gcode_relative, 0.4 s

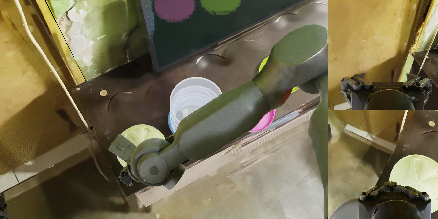R 370 18 78, 29 17 -94, 50 -87 0, 2. L 419 346 228, 78 -21 -58, -26 -97 0, 102. Camera 108 32 1093, 34 -17 -92, -44 -90 0

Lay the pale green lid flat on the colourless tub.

T1 G91 G1 X1.0 Y-13.6 Z88.2 A0.0 B0.0 C0.0 S0.0
